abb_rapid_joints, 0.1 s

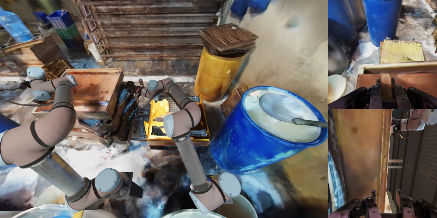R joints 117 -32 40 -19 44 -81, 704 386 1022, 29 95 13, -4 -13 99, 44. L joints 122 -68 76 -118 -62 128, 470 931 1063, -1 55 -83, 100 0 -1, 23. Camera -109 -3 1724, 62 4 -78, 4 -100 -2
T_ROB_R: MoveAbsJ [116.7,-32.3,39.9,-19.3,43.8,-80.8], vmax, fine, tool0;
T_ROB_R: g_MoveTo 44.3;
T_ROB_L: MoveAbsJ [122.0,-68.1,76.3,-117.6,-61.5,127.9], vmax, fine, tool0;
T_ROB_L: g_MoveTo 23.0;

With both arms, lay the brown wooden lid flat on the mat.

T_ROB_R: g_MoveTo 43.9;
T_ROB_L: MoveAbsJ [121.6,-68.9,76.9,-117.7,-61.2,127.4], vmax, fine, tool0;
T_ROB_L: g_MoveTo 0.0;
